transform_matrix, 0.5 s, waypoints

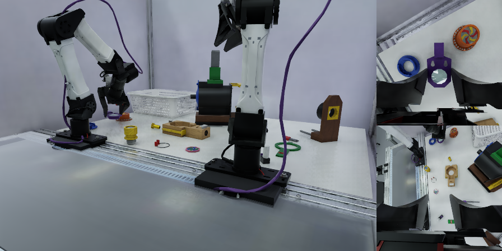R 243 -124 338, -3 85 -53, 97 -11 -23, 60. L 239 393 59, 29 65 -71, 90 -43 -3, 64. Camera -598 -497 284, 83 50 -23, 51 -86 0
right matrix: 0.249 0.968 -0.033 0.243 0.522 -0.105 0.847 -0.124 0.816 -0.228 -0.531 0.338; gripper: 0.060
left matrix: 0.322 0.903 0.286 0.239 0.631 -0.429 0.646 0.393 0.706 -0.027 -0.708 0.059; gripper: 0.064

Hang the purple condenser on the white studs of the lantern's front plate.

right matrix: 0.377 0.913 0.156 0.277 0.459 -0.331 0.824 -0.115 0.804 -0.239 -0.544 0.332; gripper: 0.055
left matrix: 0.406 0.830 0.382 0.265 0.392 -0.536 0.748 0.351 0.825 -0.154 -0.543 0.109; gripper: 0.023
